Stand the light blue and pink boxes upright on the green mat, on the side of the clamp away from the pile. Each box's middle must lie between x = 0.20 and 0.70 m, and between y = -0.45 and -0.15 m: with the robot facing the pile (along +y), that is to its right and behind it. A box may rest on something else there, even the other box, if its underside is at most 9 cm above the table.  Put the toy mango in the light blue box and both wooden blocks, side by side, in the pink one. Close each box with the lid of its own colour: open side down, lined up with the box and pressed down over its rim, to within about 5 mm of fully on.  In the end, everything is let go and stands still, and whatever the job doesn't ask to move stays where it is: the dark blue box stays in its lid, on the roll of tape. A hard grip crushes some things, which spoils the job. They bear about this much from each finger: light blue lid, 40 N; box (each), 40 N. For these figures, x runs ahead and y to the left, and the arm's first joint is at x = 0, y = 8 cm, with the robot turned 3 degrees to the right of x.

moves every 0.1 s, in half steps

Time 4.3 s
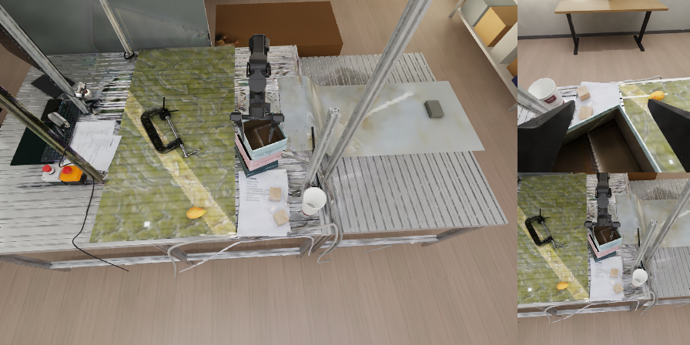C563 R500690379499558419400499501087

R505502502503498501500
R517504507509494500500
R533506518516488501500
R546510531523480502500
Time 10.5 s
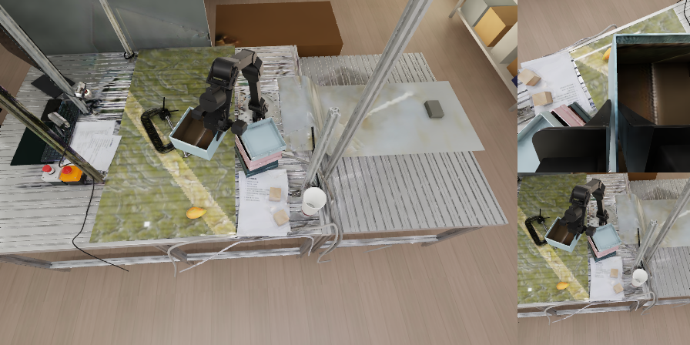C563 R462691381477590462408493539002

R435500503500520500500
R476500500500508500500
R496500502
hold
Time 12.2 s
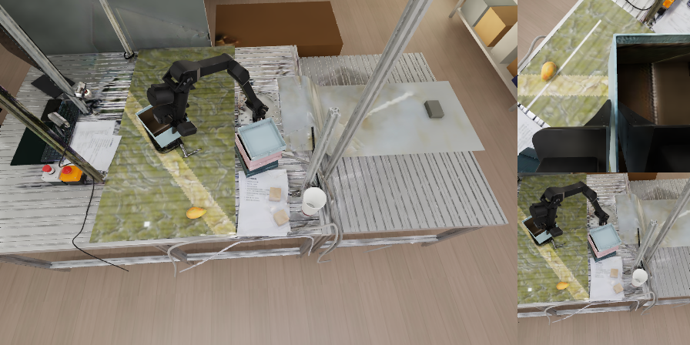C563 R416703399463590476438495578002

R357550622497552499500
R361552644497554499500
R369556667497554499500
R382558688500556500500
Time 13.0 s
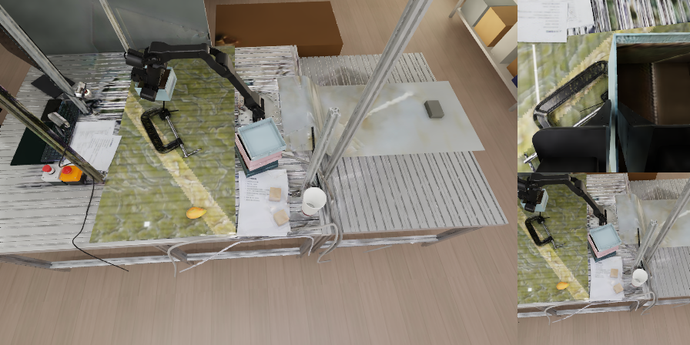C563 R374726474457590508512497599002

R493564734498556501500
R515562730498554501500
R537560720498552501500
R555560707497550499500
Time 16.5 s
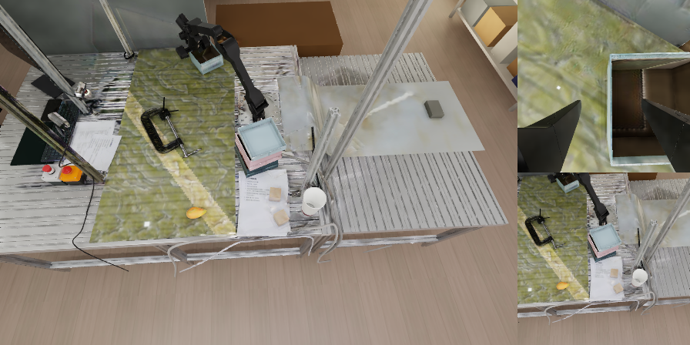C563 R406750567474590536581499559072

R500476500
R502476499
R502486499
R500496500
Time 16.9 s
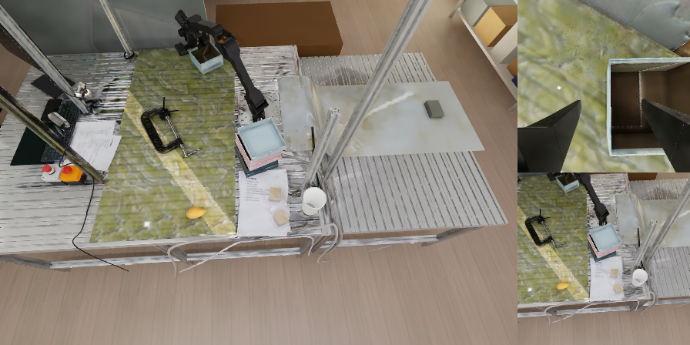C563 R406746567474590536581500559072

R501502502
hold
R496500497
R481502483500496500500
R460504464500492500500
R442506444500488500500
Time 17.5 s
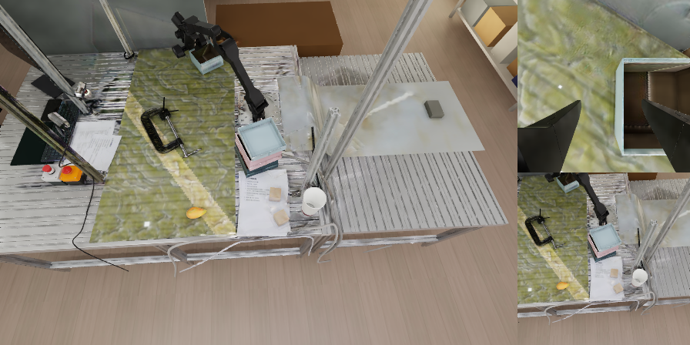C563 R401746563473590535578500562072

R426504425501486502500
R414504404501484502500
R405506381501480502500
R400508362501478502500
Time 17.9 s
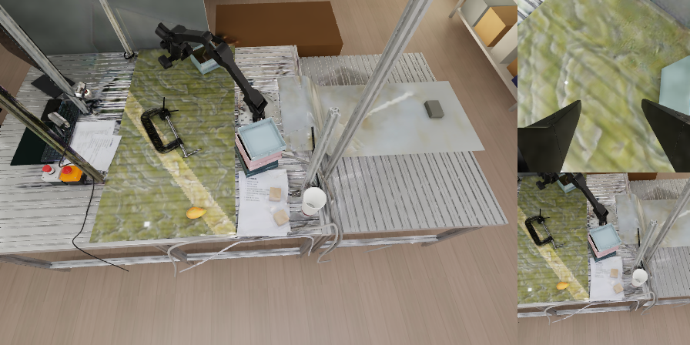C563 R383747542468589532570500572072

R401508339499476503500
R404508318499474503500
R412508298500472504500
R426508281500470504500
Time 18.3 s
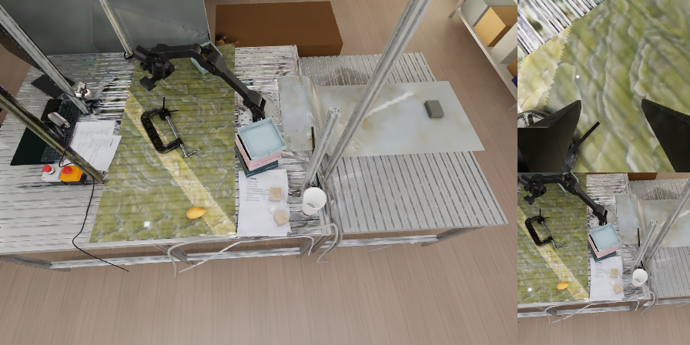C563 R364749504460588525555501584072

R445510265500470504500
R463510252500468504500
R485510243500468504500
R508510239498468505500
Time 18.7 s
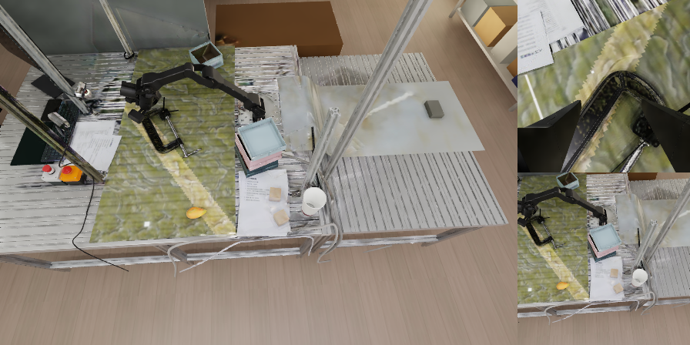C563 R358751454453587515534502594072

R533510240496468506500
R558510246496468506500
R579510254497468504500
R598510265497468504500
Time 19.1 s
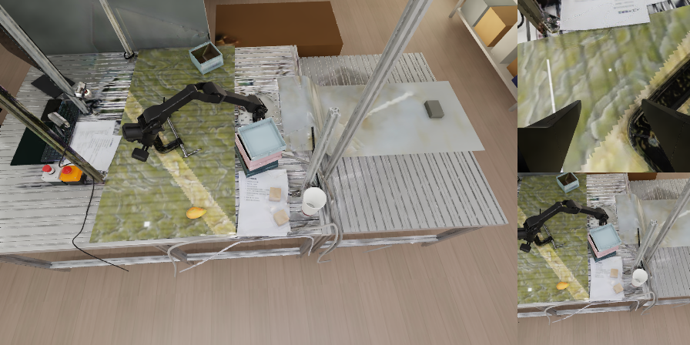C563 R370752403447585502512505599072

R615508281495468504500
R629508298494470505500
R636508322495472504500
R639508342495474503500
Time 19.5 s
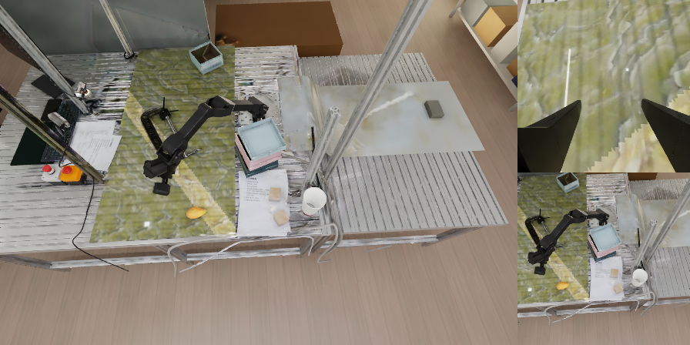C563 R396754364446583488491509599072

R637508365495476503500
R632506386495480503500
R621504406496482502500
R604504426496484502500
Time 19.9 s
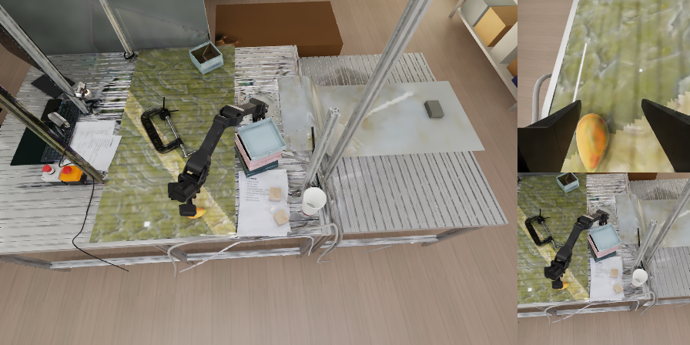C563 R422755341447581477476512596072

R583506447498488501500
R562506463498492501500
R535504481
R513502494
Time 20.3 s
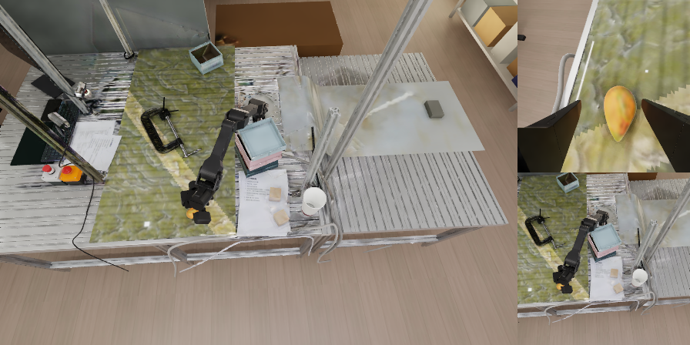C563 R433755335448581473471513595072

hold
hold
hold
hold
R500532504505500496500
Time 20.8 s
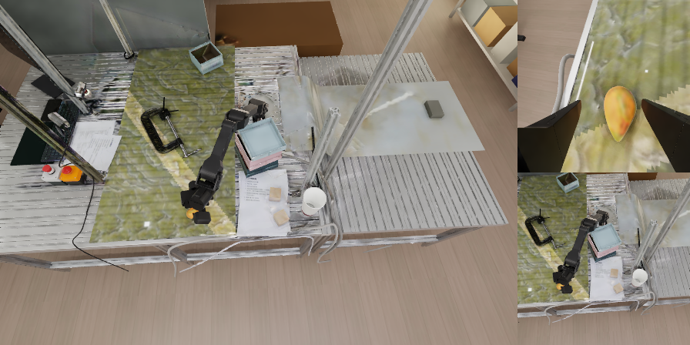C563 R433756335448581474471512595072

R499586512512502492500
R501602515515504490500
R501562511508504494500
R502534499
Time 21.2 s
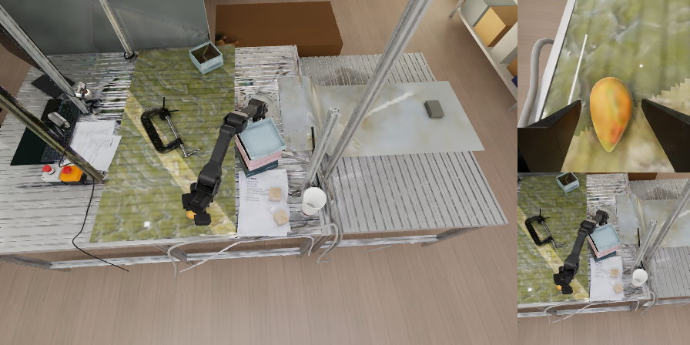C563 R432766337450584479474509596072

R503518496
R503518501
R503518501
R503518501
R503518501
R503516501
R503516501
R503516501
R503516501
R503516501
R503516501
R503516501
R503516501504498498495
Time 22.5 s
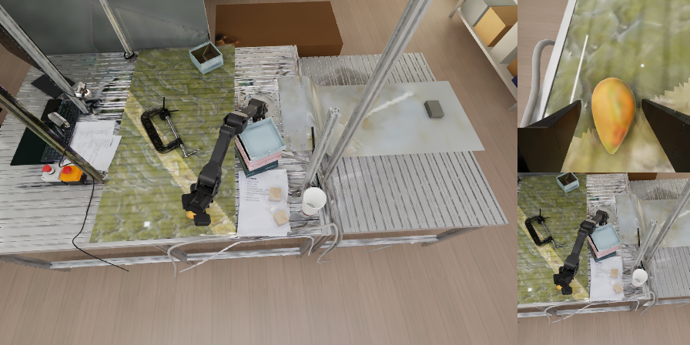C563 R432766337450584479474509596070

R503516501504498498495
R503516501504498498490
R507514497502496499490
R505508496500498500490
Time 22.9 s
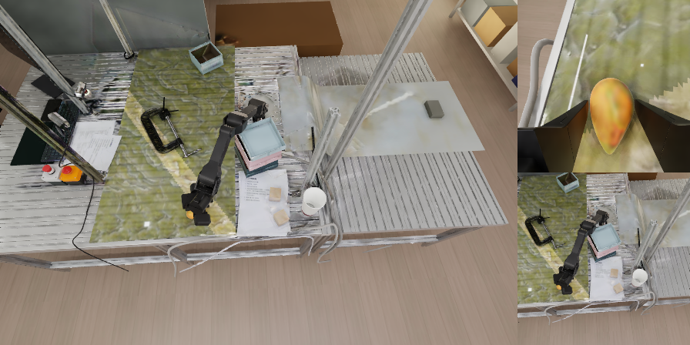C563 R432766337450584479474509596052

R504512500502500499490
R505504497502498499490
R502504499502498499490
R502508499502500499490
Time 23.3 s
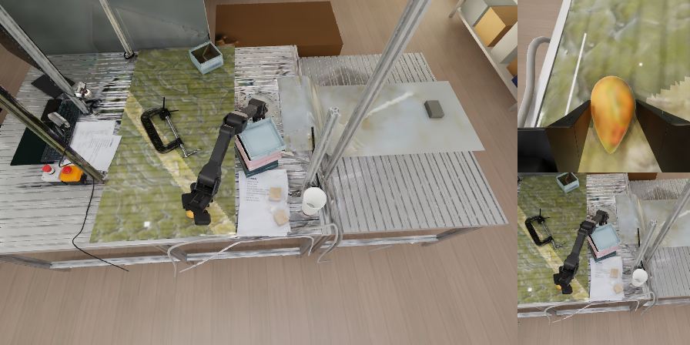C563 R432766338451585480475508596046

R505504496500498500490
R503502496500498500495
R503508501502498499495
R500506500502500499495
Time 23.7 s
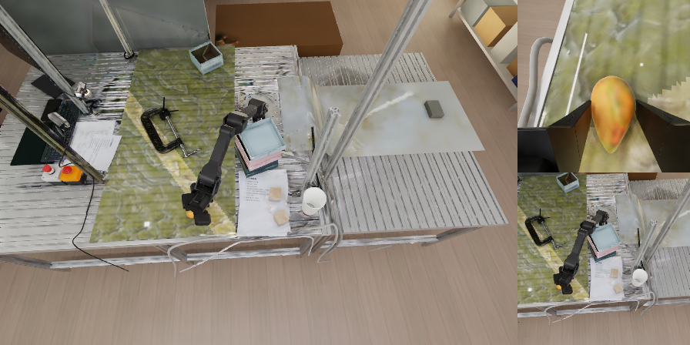C563 R432766338451585479474508596045

R502506499503500501505
R502506499
R503510501
R501510502
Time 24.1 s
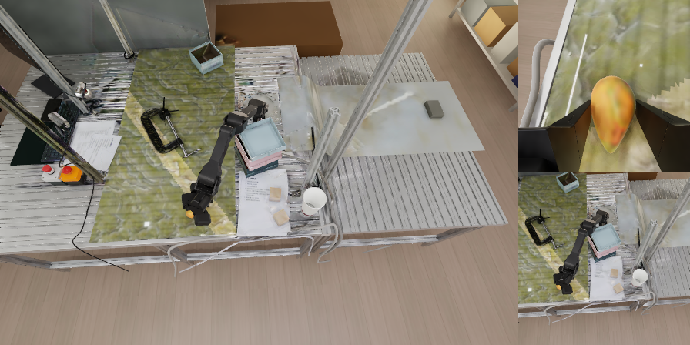C563 R432765337450584479474508596045

R500510500
R501510502
R501508502
R501508502
R500508500
R500506500
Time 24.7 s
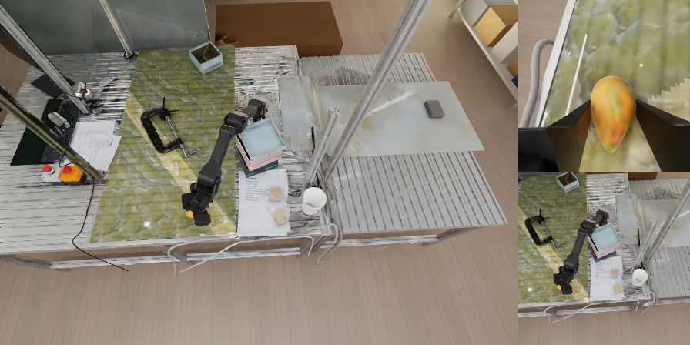C563 R432765337450584479474508596045

R501508502
R501508502
R501510502
R500508500
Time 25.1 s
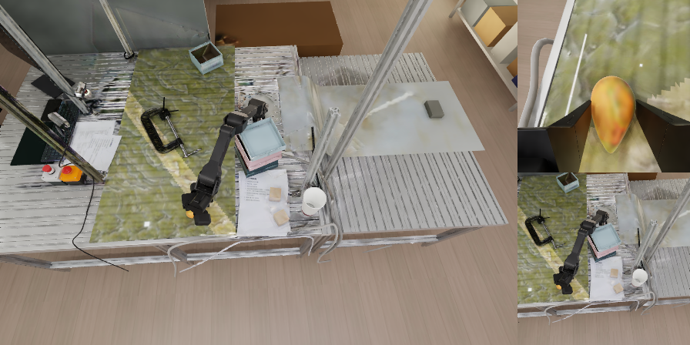C563 R432765337450584480474508596045

R500506500
R501508502
R501508502
R501508502
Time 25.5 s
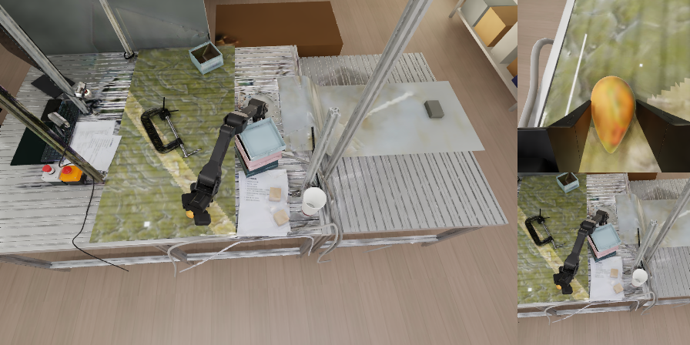C563 R432766338450584480474508596045

R472470511499500503500
R421408538499500507500
R406388549499502507500
R443422529496502506500
